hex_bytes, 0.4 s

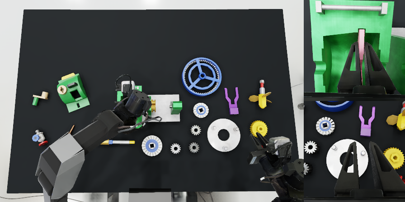R 334 660 -24, -11 62 78, 99 0 14, 16. L -76 760 106, 0 87 50, 100 -1 2, 6. Camera 853, 0 99 14, 100 0 0

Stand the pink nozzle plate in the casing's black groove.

800800800800800800D2F7CA7FE85A800800800FFF
